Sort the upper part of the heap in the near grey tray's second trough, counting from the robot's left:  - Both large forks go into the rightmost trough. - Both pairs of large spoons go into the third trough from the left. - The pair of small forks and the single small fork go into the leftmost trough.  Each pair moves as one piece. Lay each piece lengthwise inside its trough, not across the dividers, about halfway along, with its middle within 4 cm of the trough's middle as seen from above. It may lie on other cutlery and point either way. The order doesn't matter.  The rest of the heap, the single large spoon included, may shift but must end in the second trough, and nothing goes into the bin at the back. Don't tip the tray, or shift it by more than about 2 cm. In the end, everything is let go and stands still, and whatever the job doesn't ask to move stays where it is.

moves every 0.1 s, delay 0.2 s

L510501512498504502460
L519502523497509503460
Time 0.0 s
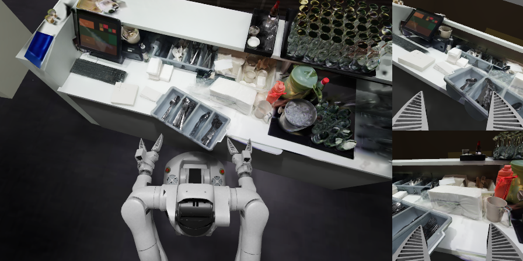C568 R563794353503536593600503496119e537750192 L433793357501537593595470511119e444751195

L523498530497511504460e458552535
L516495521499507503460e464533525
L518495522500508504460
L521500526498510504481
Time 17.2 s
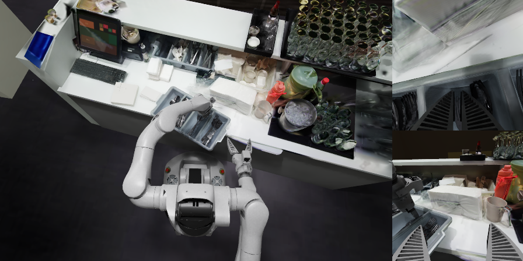C568 R563794353503536593600503496119e537750192 L512837421503593537570525433011e466706342

L500503500
L500503500
L500503500
L500503500
L500503500
L500502500
L500502500
L499502500
L499502500
L500502500
L500502500
L499502500
L499502500
L500502499495503495500
L501502499491506490500
L501501498490505490500
L501500498491504491500
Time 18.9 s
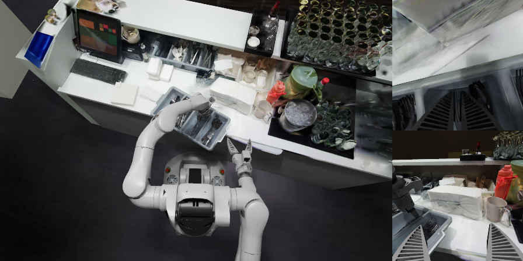C568 R563794353503536593600503496119e537750192 L513838421511594531567516428010e465707342

L501500498493504493500
L501500498494503494500
L501500499497502497500
hold
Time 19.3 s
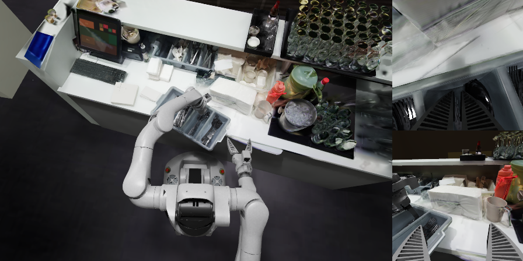C568 R563794353503536593600503496119e537750192 L514838420521596521565502424011e464708343

hold
hold
L501502499
L501502499500500499500
L502502499
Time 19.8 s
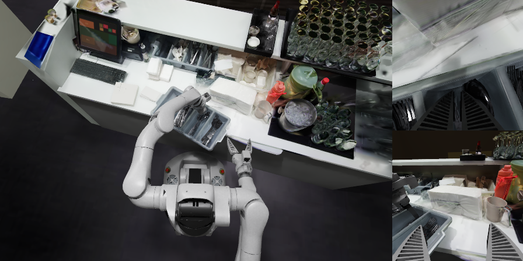C568 R563794353503536593600503496119e537750192 L514838420523596519564500423011e464709343

L502502499501500498500
L502502499
L500500500500500500500
L500500500
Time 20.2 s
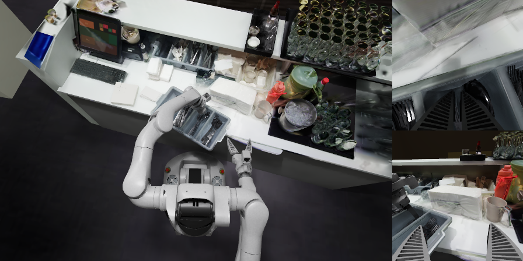C568 R563794353503536593600503496119e537750192 L514838420523595520563501423010e464709343

hold
hold
hold
hold
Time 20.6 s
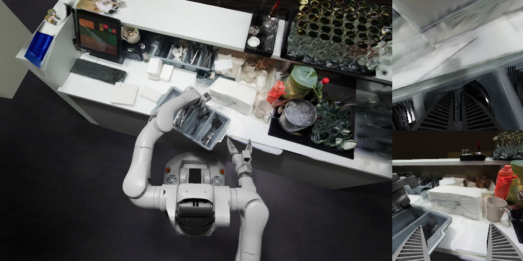C568 R563794353503536593600503496119e537750192 L514838421523595520563501423011e464709343

L499500499501499502500
L499498500503498503500
L498498500505497506500
L497497500505495507500
L497498500505495507500
L497499500506495507500
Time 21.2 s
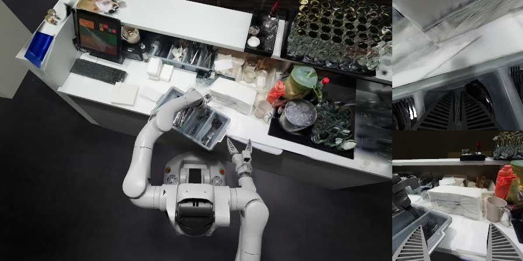C568 R563794353503536593600503496119e537750192 L513838421515595527567510426011e464707343

L498499499504497504500
hold
hold
hold
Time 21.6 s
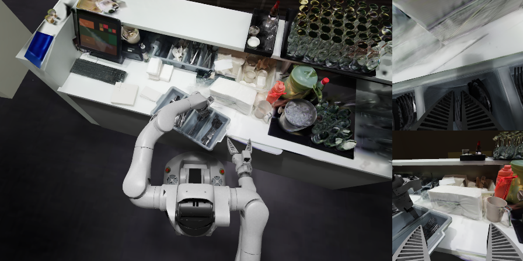C568 R563794353503536593600503496119e537750192 L512838420508594532569518430011e465706343

hold
hold
hold
L500500501500500500495
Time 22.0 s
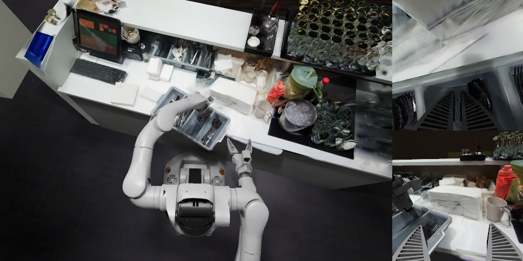C568 R563794353503536593600503496119e537750192 L512837420508594532569518430011e464706343

L500500501500500500495
L501500501500500500495
hold
L501501498
L501501498
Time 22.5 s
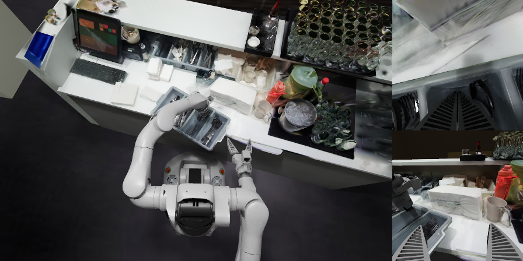C568 R563794353503536593600503496119e537750192 L512837421508594533569518430000e464706343

L501501498499501500505
L500501499
L498501501499501499500
L497502502498501499500
L496501504498500499500
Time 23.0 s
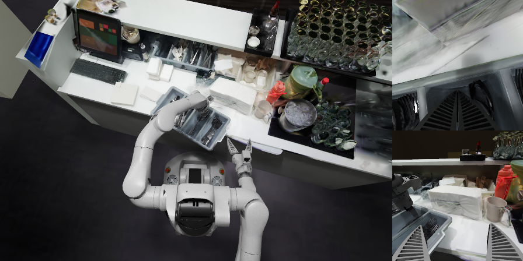C568 R563794353503536593600503496119e537750192 L512837421509594532569517430000e465706343

L499502500498500499500
L501504498498501499500
L502504497
L502504497499501499500
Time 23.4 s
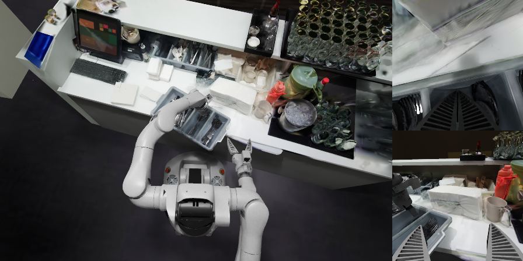C568 R563794353503536593600503496119e537750192 L512837422511595530569514429000e465707343

L503503496498501498500
L503503497
L502502499
L502502499499501499500
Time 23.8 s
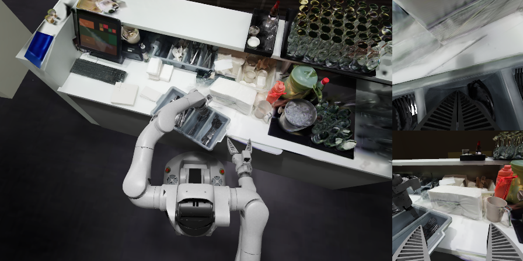C568 R563794353503536593600503496119e537750192 L513838421513595527569511428000e465708343

L502502499
L501502500
L502501499
Le497501501
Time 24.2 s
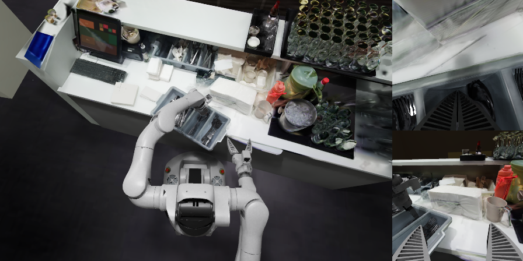C568 R563794353503536593600503496119e537750192 L513838421514595526569510428000e465708343

hold
L497503498
L498502499
L499502499
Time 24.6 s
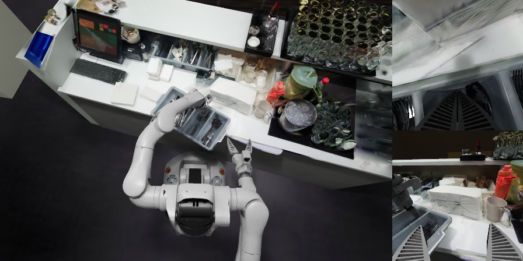C568 R563794353503536593600503496119e537750192 L514838421514595527569510428000e465709343

L499501499
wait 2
L499499500502500502500
L499497500504499504500
L502495499504498505500
L502494500504498505500
L504497498502500502500
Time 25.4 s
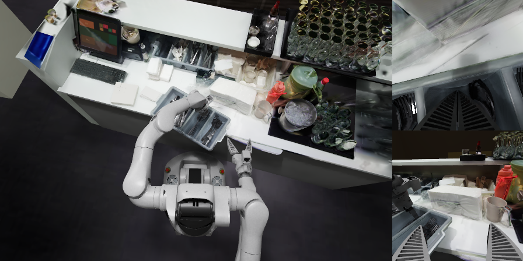C568 R563794353503536593600503496119e537750192 L512838421510595531569516429000e464708343

L504499497
L503499499
L503499501
L503499500
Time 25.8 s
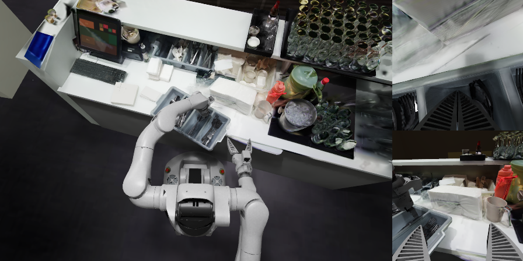C568 R563794353503536593600503496119e537750192 L512837421506594533569520430000e465707343

L503499500
L503499500
L503499500
L503499500
L503499500
L503499500
L503500500
L502500500
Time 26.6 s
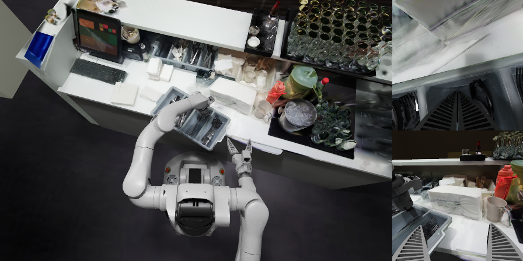C568 R563794353503536593600503496119e537750192 L512837421506594533569520430000e465707343

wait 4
L500501501501499501514
L499501502502499502509
L499502501503499503505
L498502501503499503500
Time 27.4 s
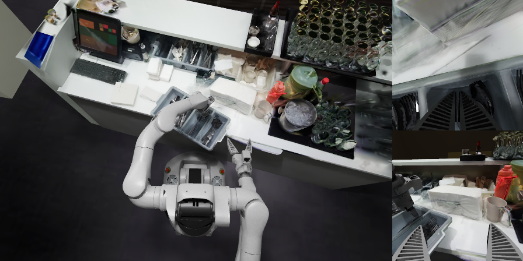C568 R563794353503536593600503496119e537750192 L512837421506594534569521431007e465707343

L498502501
L498502501
L498502500
L498501501
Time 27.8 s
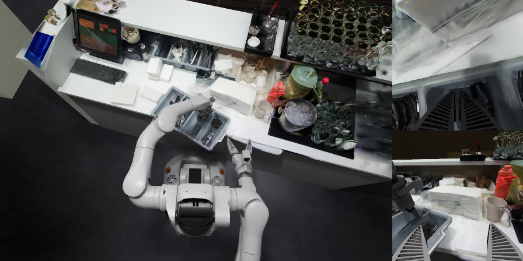C568 R563794353503536593600503496119e537750192 L512837422503593537570524433008e465708342

L498501501
L498501501
L498501501
L498501501
L498501501
L498501501
L498501501
hold
hold
L498500501500500500495
L498500501500500500495
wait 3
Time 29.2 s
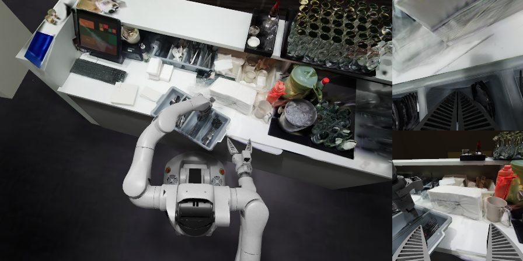C568 R563794353503536593600503496119e537750192 L512837422503593537570525433000e465708342

L501500501498494496500
L501499502497488491500
L500500502497486489500
L498501503496486489500
L499501502496486490500
L499500503496485490500
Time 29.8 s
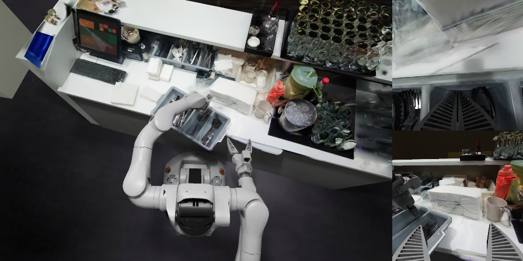C568 R563794353503536593600503496119e537750192 L512837423508594534581513443000e461709344

L499500501498491494500
L498501501499497498500e492503502
L501500498
L497502497
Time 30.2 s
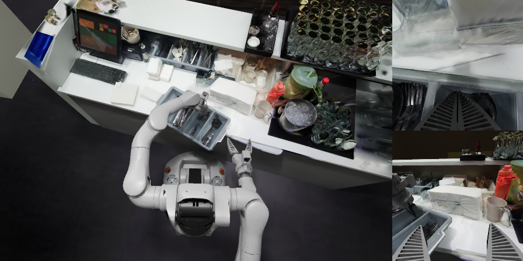C568 R563794353503536593600503496119e537750192 L512837424514594532590502456000e456710346

L499501498
L501501498
L500500498
L501500498
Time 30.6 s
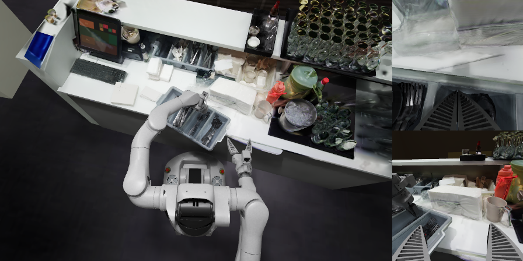C568 R563794353503536593600503496119e537750192 L512837424514594532590501457000e455711346

L501500498
L501500498
L501500498
L501500498
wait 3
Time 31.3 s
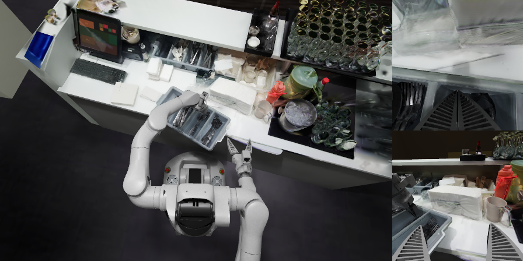C568 R563794353503536593600503496119e537750192 L512837423514594531590501456000e455711346

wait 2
L500501500
L501503499501500501500
L501504499
L503505499
L501503499
L499502499501499501500
L497501499
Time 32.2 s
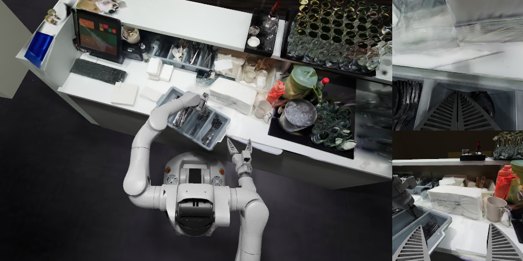C568 R563794353503536593600503496119e537750192 L513839422513594532590503456000e455712346

L498500498
hold
hold
L499499502
